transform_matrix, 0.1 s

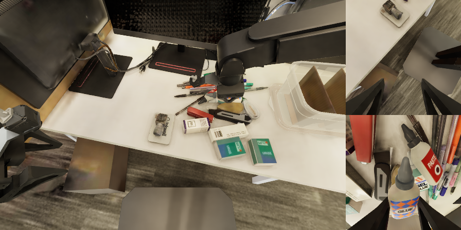R 519 -149 74, 8 -28 -96, 99 -7 11, 40. L 292 243 171, 24 -43 -87, -87 -50 0, 56. Base. Camera 219 26 461, 50 0 -87, 0 -100 0
right matrix: 0.093 0.992 0.084 0.519 0.959 -0.066 -0.277 -0.149 -0.269 0.106 -0.957 0.074; gripper: 0.040
left matrix: 0.432 -0.869 0.242 0.292 -0.757 -0.495 -0.426 0.243 0.490 0.001 -0.872 0.171; gripper: 0.056
base: 0.000 0.000 0.000

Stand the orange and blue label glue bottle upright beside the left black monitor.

right matrix: 0.090 0.992 0.084 0.518 0.960 -0.064 -0.273 -0.149 -0.265 0.105 -0.958 0.078; gripper: 0.000
left matrix: 0.432 -0.869 0.241 0.292 -0.757 -0.495 -0.427 0.243 0.490 0.002 -0.872 0.170; gripper: 0.057
